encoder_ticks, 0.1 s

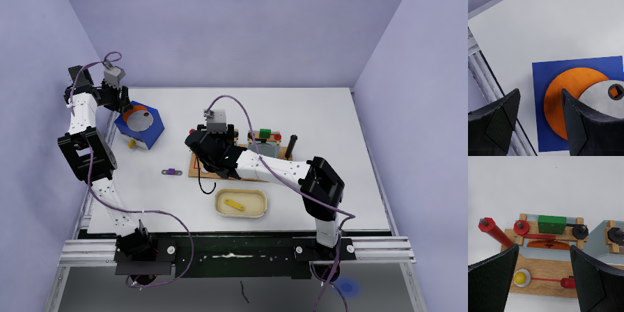R joints 61 110 88 -15 57 32, 348 60 200, 94 -1 -33, -1 -100 1, 63. L joints 23 126 115 -40 37 37, 536 435 159, 69 -36 -62, -47 -88 -1, 51. Camera -167 9 942, 50 -1 -86, 0 -100 0
2739,3303,3045,1879,2694,2410,63,2307,3483,3352,1595,2465,2470,51

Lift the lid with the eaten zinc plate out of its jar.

2704,3329,3051,1923,2701,2393,64,2307,3483,3352,1595,2465,2470,50
